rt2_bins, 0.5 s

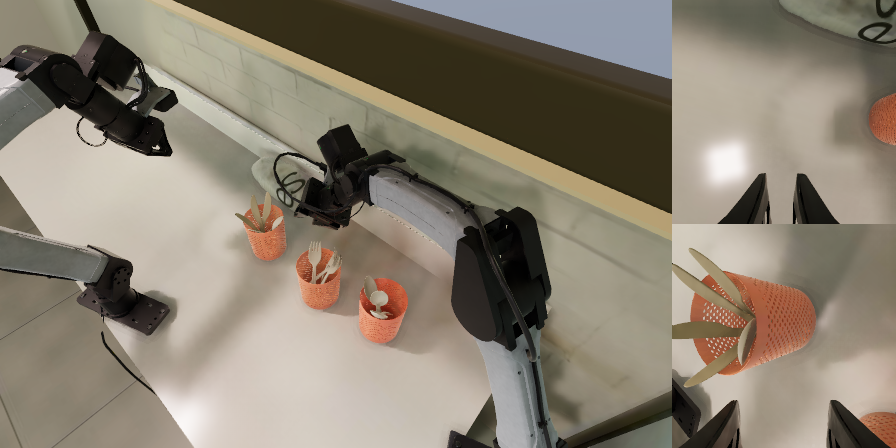R 278 89 159, 6 64 -77, 32 -74 -59, 43. L 239 389 267, 49 -2 -87, -5 -100 0, 15. Camera -171 -170 713, 61 26 -75, 39 -92 0

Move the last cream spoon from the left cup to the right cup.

0 130 127 126 128 129 126 141 128 128 128 128 128 128 215
